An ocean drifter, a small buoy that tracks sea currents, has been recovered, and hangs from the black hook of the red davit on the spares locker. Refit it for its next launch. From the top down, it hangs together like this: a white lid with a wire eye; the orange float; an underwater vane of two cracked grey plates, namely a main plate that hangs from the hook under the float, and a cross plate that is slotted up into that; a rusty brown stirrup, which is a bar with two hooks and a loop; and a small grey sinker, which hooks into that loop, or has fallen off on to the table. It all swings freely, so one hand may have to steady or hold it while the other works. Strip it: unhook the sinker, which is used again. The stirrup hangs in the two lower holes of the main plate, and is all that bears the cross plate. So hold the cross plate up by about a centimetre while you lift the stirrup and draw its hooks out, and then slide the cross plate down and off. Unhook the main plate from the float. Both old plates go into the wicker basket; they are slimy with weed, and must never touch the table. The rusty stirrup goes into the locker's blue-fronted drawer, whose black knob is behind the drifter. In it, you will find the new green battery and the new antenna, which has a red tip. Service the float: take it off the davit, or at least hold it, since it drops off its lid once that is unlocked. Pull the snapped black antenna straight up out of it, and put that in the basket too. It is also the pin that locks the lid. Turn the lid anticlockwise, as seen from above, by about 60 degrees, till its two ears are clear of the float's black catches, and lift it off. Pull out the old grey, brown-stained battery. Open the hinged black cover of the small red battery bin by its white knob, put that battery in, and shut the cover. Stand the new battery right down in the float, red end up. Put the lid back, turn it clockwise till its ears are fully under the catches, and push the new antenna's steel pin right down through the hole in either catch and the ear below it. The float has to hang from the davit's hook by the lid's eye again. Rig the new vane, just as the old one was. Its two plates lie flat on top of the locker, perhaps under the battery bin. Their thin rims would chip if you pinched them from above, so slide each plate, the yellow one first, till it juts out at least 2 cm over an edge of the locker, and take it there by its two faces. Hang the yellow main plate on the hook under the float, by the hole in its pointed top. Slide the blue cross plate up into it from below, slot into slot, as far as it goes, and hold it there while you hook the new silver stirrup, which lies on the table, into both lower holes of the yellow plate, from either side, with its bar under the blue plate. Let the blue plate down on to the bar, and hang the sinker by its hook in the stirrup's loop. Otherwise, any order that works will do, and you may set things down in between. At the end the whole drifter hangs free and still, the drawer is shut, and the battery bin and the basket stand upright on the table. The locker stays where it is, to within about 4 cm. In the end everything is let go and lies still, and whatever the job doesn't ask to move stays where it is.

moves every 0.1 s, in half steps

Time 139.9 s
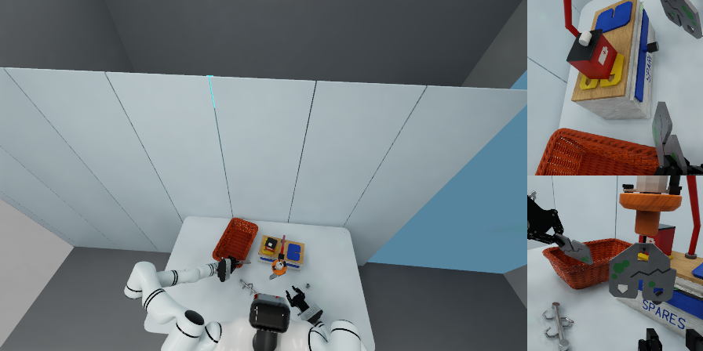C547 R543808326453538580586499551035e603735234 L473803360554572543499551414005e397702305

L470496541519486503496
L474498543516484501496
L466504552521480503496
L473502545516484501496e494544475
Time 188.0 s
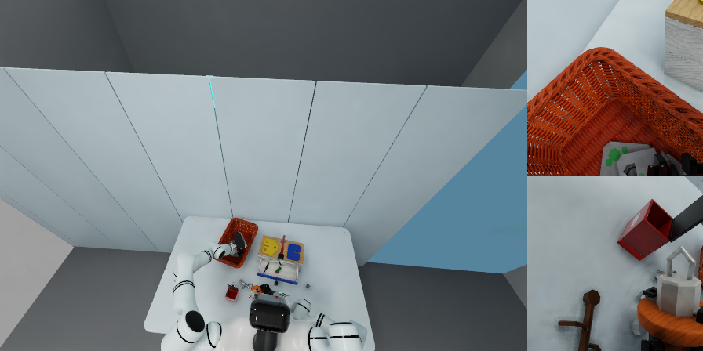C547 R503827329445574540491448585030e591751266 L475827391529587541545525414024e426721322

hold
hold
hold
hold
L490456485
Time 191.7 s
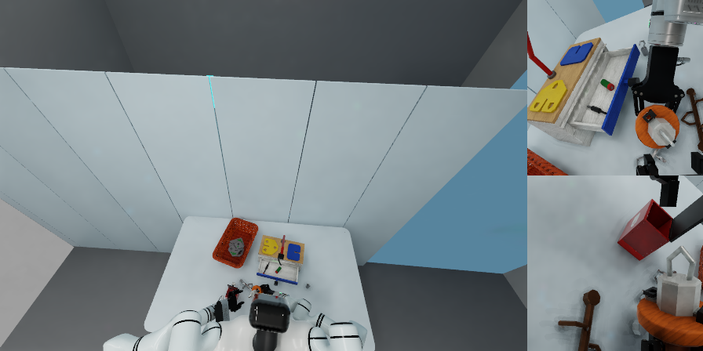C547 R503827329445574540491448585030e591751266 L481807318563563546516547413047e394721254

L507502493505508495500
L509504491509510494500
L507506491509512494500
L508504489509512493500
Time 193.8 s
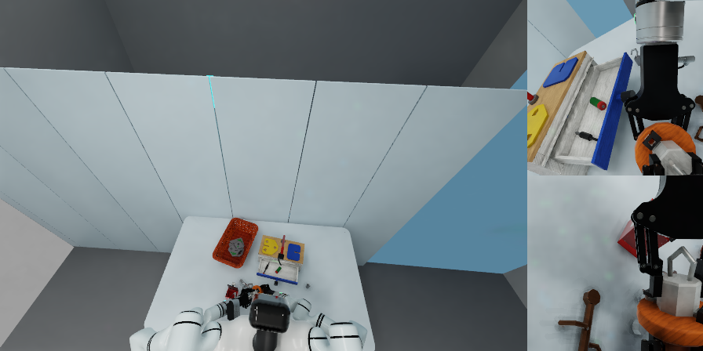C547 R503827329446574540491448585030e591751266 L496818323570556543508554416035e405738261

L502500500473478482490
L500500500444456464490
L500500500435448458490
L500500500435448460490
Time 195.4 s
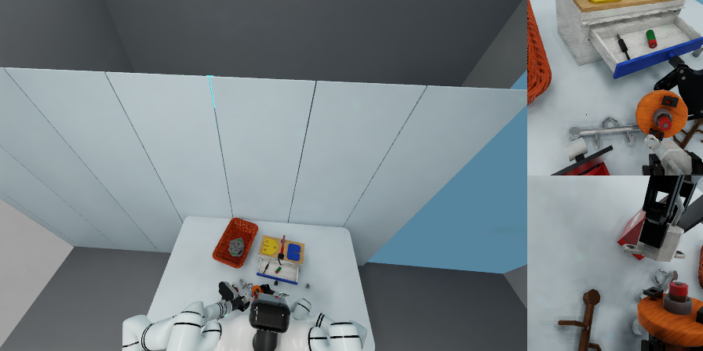C547 R503827330446574540491448585030e591751266 L486816315549581531572481434035e398730271

L502512489482502529490
L504512489480500529490e551540591
L505510491483502531490
L507508493483504531490
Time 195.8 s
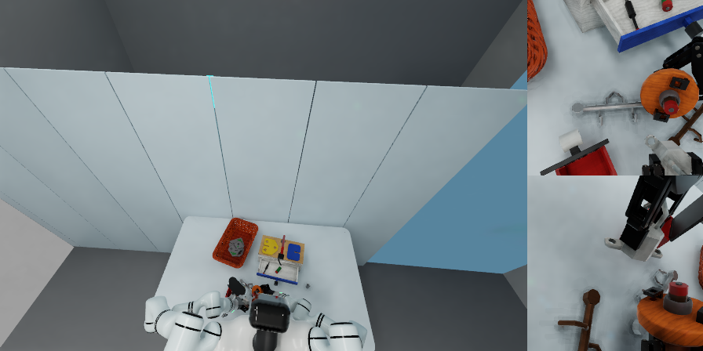C547 R503827330446574540491448585030e591751266 L484820312529594518576489436035e408738287

L509510491482502529490
L506512489482502529490
L506512487480502529490
L506512489481502531490
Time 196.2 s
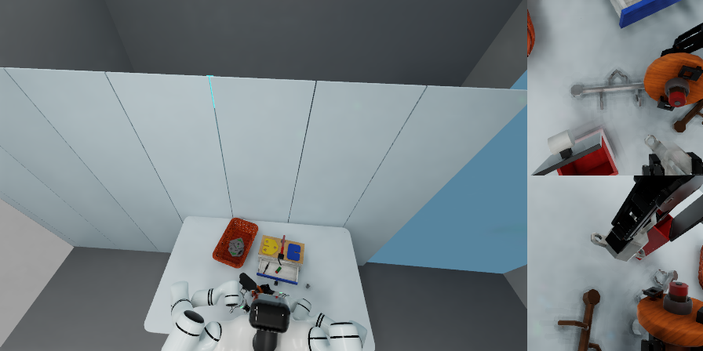C547 R503828330446574540491448585030e591751266 L484823310507600505578498437035e424743301

L509536493487504520490
L509560494493504509490
L501554496
L504538497
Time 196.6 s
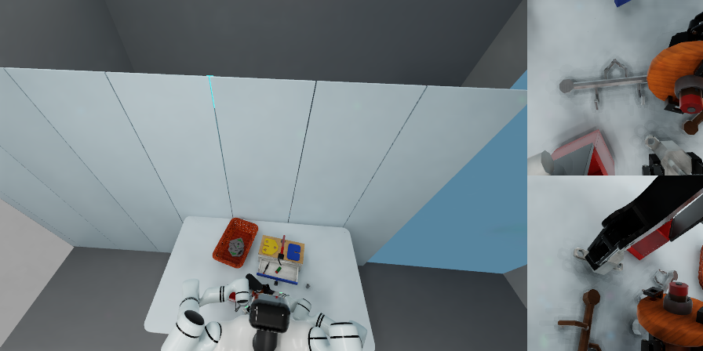C547 R503827330446574540491448585030e591751266 L485832309500600500577500436035e433745303

L502534498
L498522498500498500516
L500506498500498500516e499496506
L500502498500500500514e500494510
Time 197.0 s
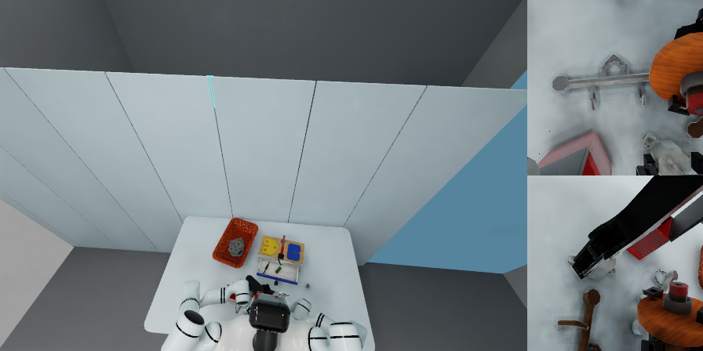C547 R503827330446574540491448585030e591751266 L485836309500600500577500437048e433745303

hold
hold
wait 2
L500472502
L500444502
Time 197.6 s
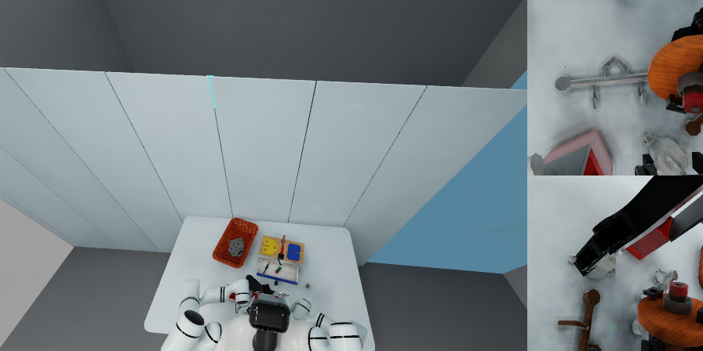C547 R503827330446574540491448585030e591751266 L485832309500600500577500436049e432744304

L500432502
L496434501
L497456505506496485479
L495476509514492472479
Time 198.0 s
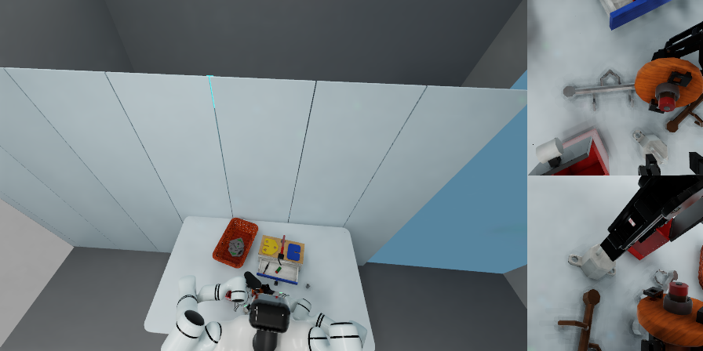C547 R503827330446574540491448585030e591751266 L486821310508600504578496437037e427741304

L483488507515488467486
L485488504513488466500
L483490505513488468500
L482490503515486467500
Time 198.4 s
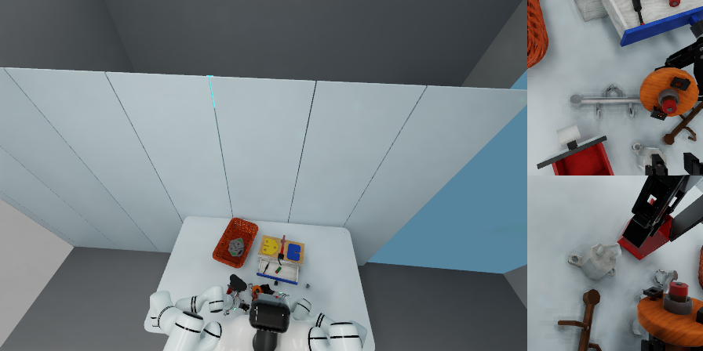C547 R503827330446574540491448585030e591751266 L485818312532593516579483442029e407736288

L484488501515486465500
L484488501513488466500e436442401
L482490501513488468500
L484488502513488468500
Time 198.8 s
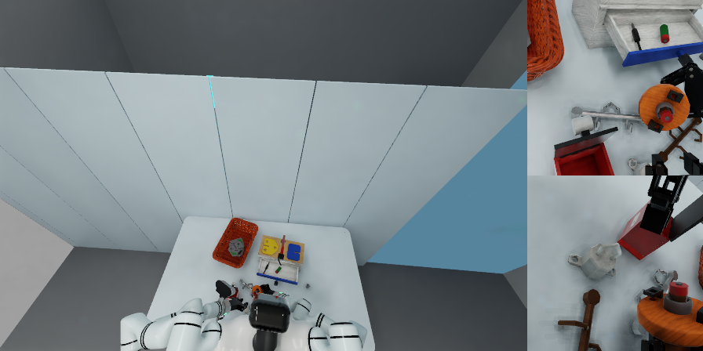C547 R503827330446574540491448585030e591751266 L484814313553580529577469445029e395727269

L486488500513488466500
L488486502515488465500
L488488500515488465500
L492484501515490465500
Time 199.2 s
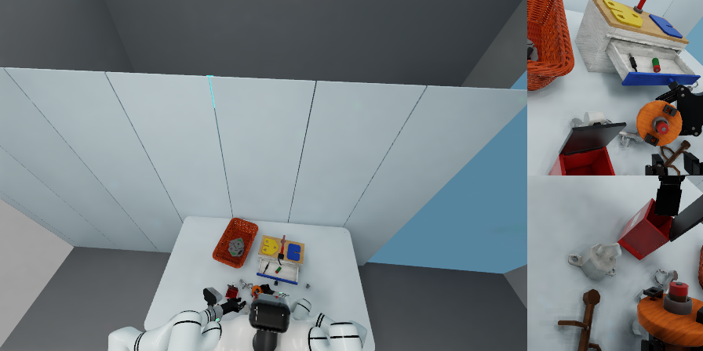C547 R503827330446574540491448585030e591751266 L482812314566563540573457447029e393722259

L496490501507494479500
L504494499503498491500
L504496499
hold
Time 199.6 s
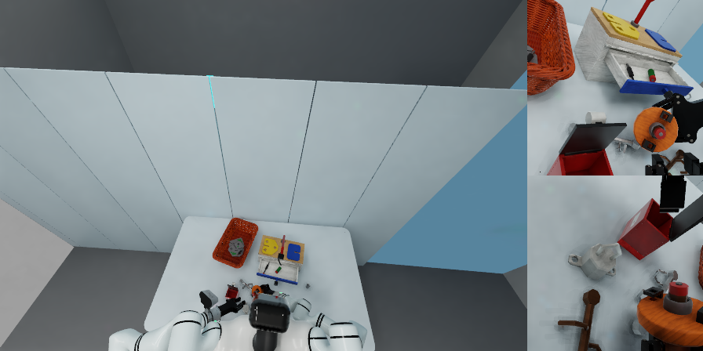C547 R503827330446574540491448585030e591751266 L481811314571556544570453447029e394723258

hold
hold
L525510514
L547520529498500502500
L554518534
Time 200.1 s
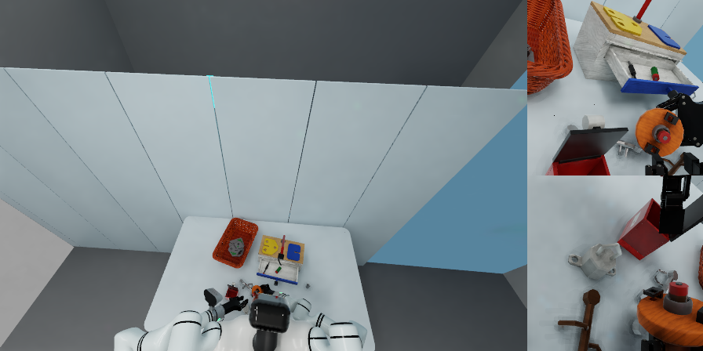C547 R503827330446574540491448585030e591751266 L486814317570557543571453448029e396727260

L540508524
L529510520
L525512518
L525510516
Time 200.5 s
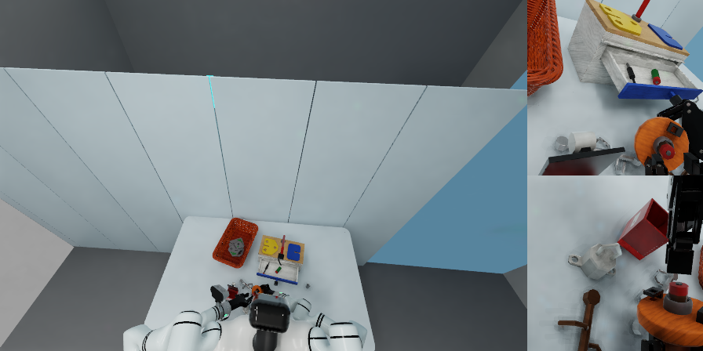C547 R503827330446574540491448585030e591751266 L492816321570557543571453447029e400733262

L522508513
L516506510
L511506508
L509508509
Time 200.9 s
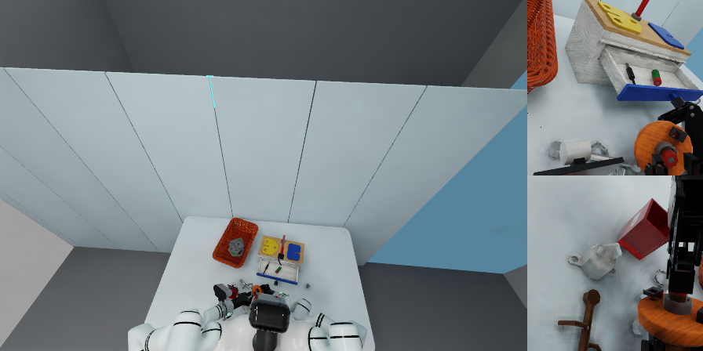C547 R503827330446574540491448585030e591751266 L495818322570557543571453447029e402735263

L511508508
L511506508
L509506509
L507504507
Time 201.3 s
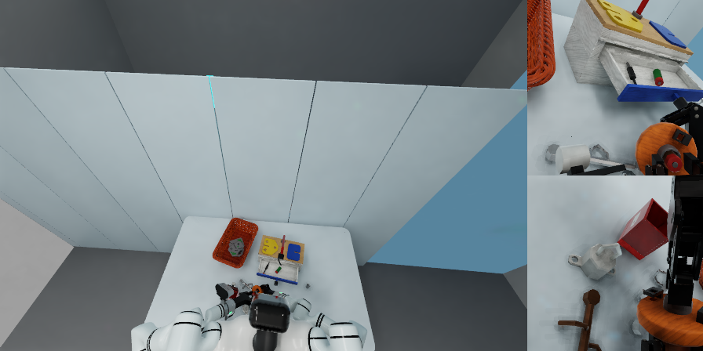C547 R503827330446574540491448585030e591751266 L496819323570557543571453447029e403737264

L505502503500500500471
L502502502500500500471
L500502502500500500483
L500500502500500500484
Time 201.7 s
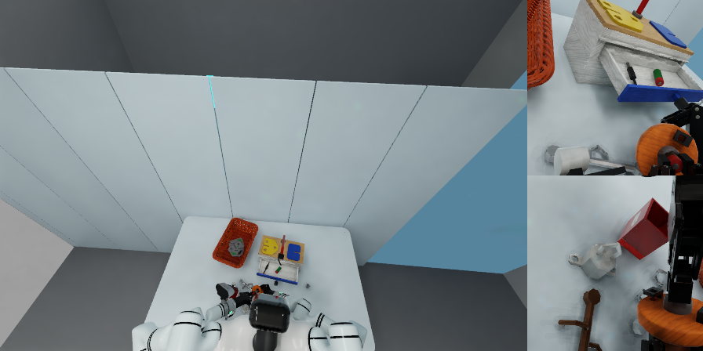C547 R504828330446574540491448585030e591751266 L497819324570557543571453447017e403737264

L500500502500500500484
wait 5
L484486490
L469474481
L451466471498500502490
L444462468497500505490
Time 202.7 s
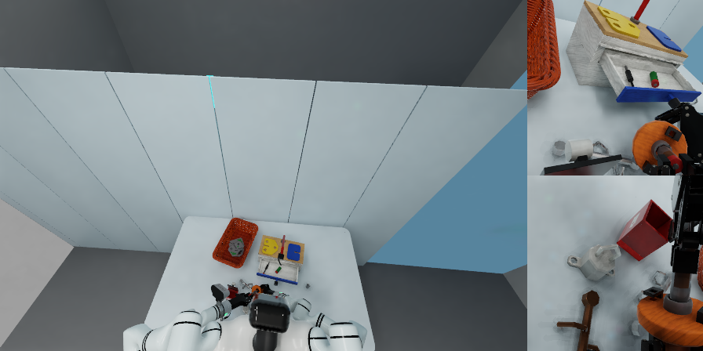C547 R503827330445574540491448585030e591751266 L492815321570557543571453447017e399732262

L449478482488498516490
L455496495480496529490
L464498502477496532490
L466498503479496532490
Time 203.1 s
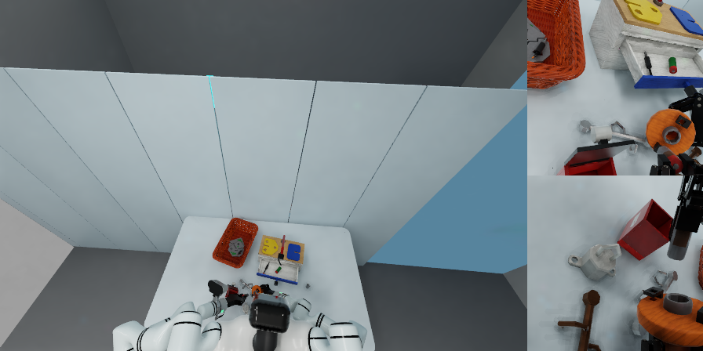C547 R503827330445574540491448585030e591751266 L482812319556574536581461456017e395725265

L466498505479498532490
L468496505479498532490
L471494507481498531490
L473494506481498531490
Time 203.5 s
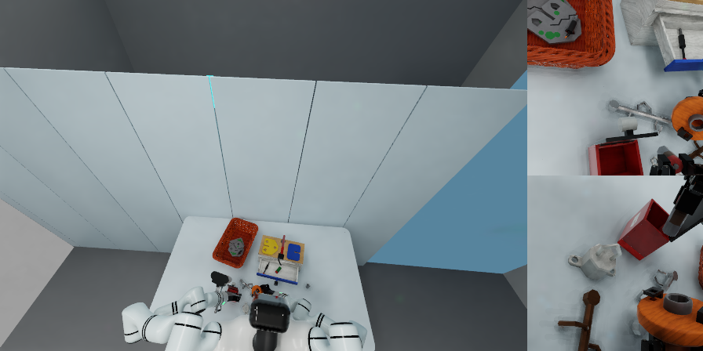C547 R503827330445574540491448585030e591751266 L474812320536590524590474464017e397726280

L475494506479500532490
L475494508479500532490
L473494510480500529490
L473494508480498529490
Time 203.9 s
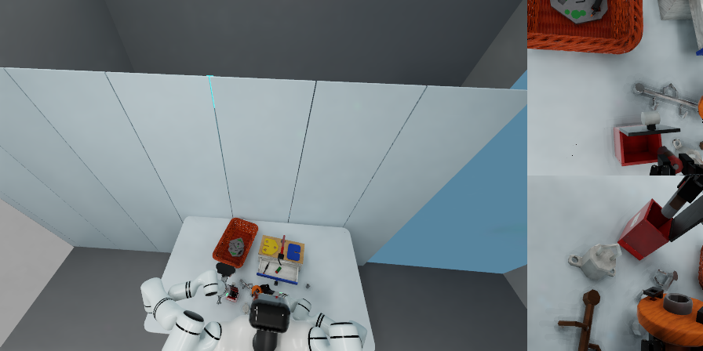C547 R503827329445574540491448585030e591751266 L468811321514599510595489470017e405727300

L475504510480498529490
L481512511482500525490
L494538511490500514490
L504560510
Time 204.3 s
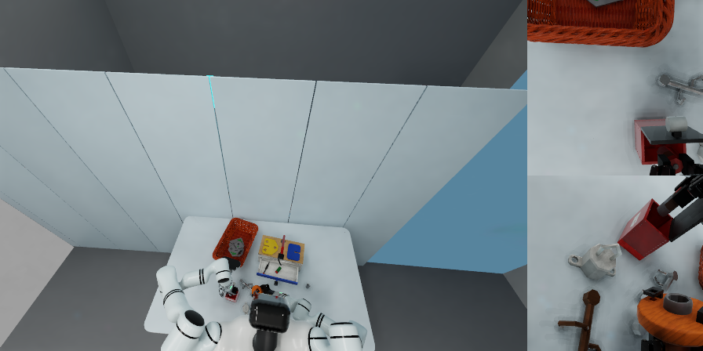C547 R503827330445574540491448585030e591751266 L464817324500600500596500471017e414727310

L506548501
L504548497
L502562498
L499544494500500500514
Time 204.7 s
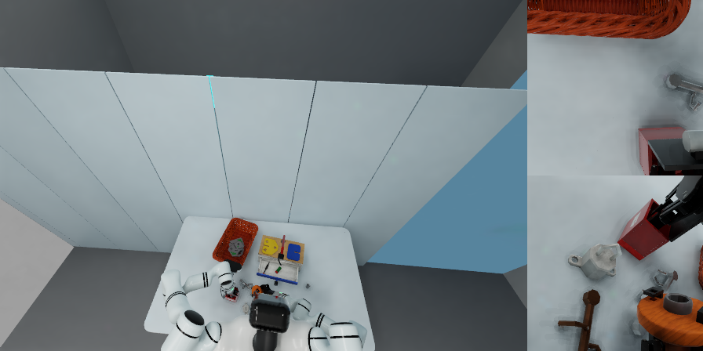C547 R503827330445574540491448585030e591751266 L464827325499600500596501471017e416732308

L501514494500500498508
L502502498500500500506
hold
hold
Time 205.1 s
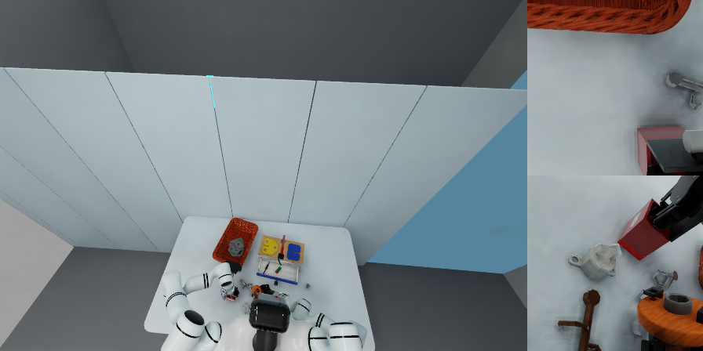C547 R503827330445574540491448585030e591751266 L465828324500600500596500471025e416732308

hold
L498454498
L498406500
L500388510502502500511
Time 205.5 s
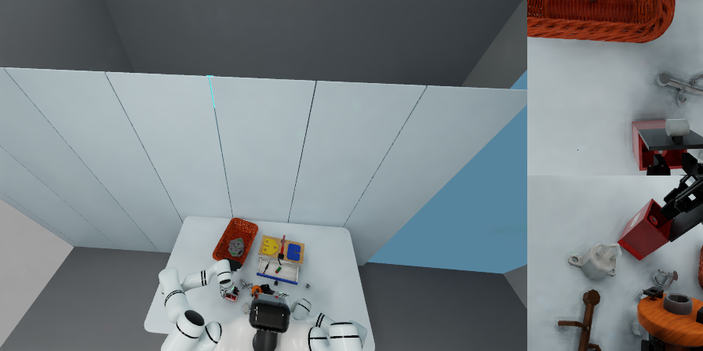C547 R503827330445574540491448585030e591751266 L465816324500600500596500471026e415728310

L496394511502502500511
L506438536500502502508
L512480563
L516496548
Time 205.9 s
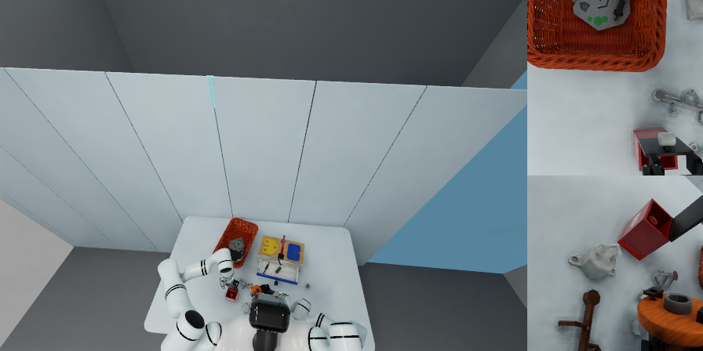C547 R503827330445574540491448585030e591751266 L466806331499600500596501470035e416721316

L515520528
L511544520
L501538494
L494524464
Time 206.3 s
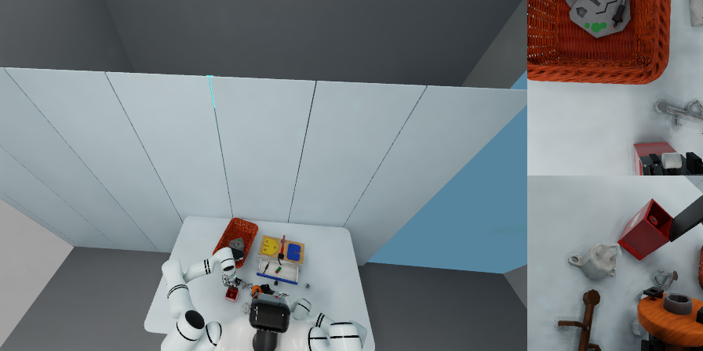C547 R503827330445574540491448585030e591751266 L467812333499600500596501470035e418724316

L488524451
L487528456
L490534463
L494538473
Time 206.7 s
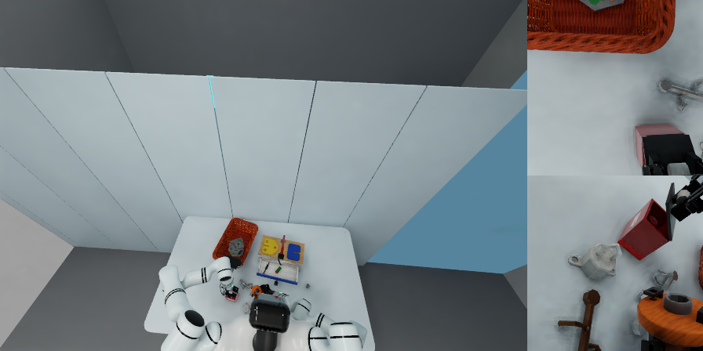C547 R503827330445574540491448585030e591751266 L465818326499600500595501470035e415727311

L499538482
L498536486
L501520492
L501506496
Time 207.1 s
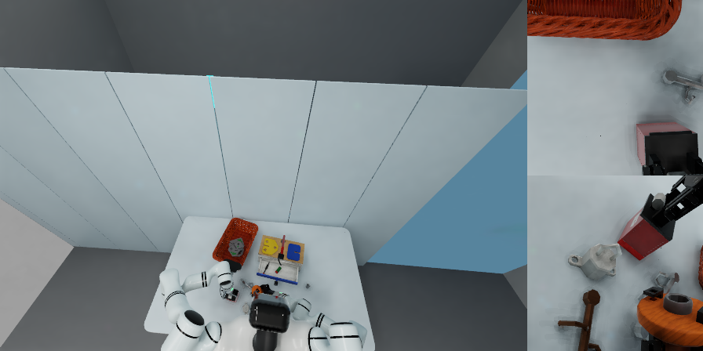C547 R503827330445574540491448585030e591751266 L464822324499600500595501470035e415729309

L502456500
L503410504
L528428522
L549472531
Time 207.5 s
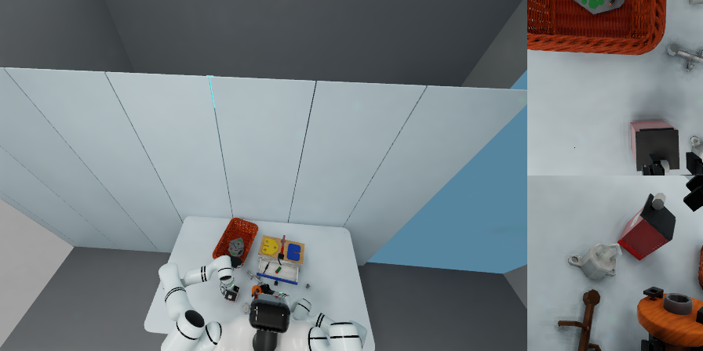C547 R503827330445574540491448585030e591751266 L468811326499600500596501471035e417725314

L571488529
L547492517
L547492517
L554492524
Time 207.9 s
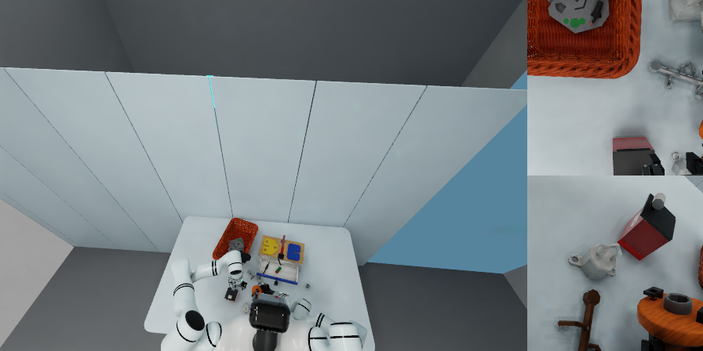C547 R503827330445574540491448585030e591751266 L478809331499600500596501471035e427726320

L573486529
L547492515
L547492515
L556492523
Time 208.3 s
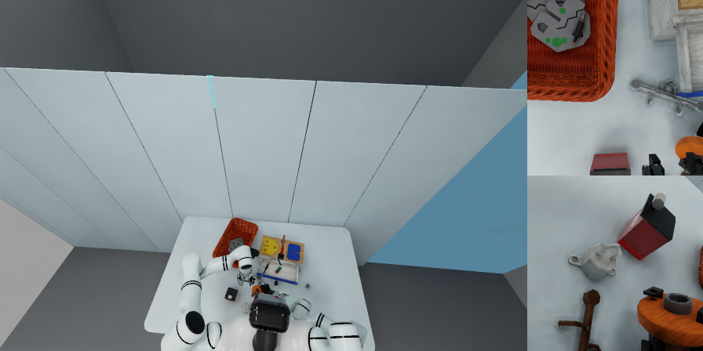C547 R503827330445574540491448585030e591751266 L486808335499600500596501471035e436725323

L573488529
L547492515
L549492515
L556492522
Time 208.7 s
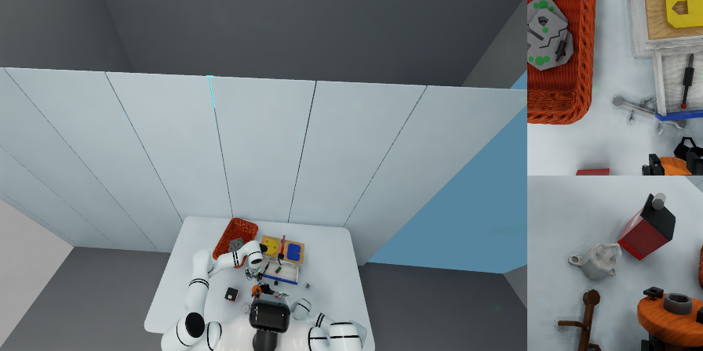C547 R503827330445574540491448585030e591751266 L498806340499600500596501471035e448722326

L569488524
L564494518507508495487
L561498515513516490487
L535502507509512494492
